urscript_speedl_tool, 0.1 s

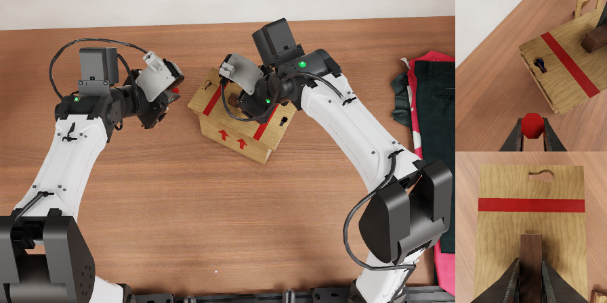R 31 713 381, -43 87 24, 48 0 88, 18. L -116 703 396, 59 64 49, 59 9 -81, 16. Camera 896, 0 93 36, 100 0 0

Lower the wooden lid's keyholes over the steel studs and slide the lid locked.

speedl(in_tool([-0.001, 0.002, 0.005, 0.00, 0.00, 0.00]), a=5) # right
rq_move(255) # right
speedl(in_tool([0.022, -0.013, 0.014, 0.00, 0.13, 0.07]), a=5) # left
rq_move(255) # left
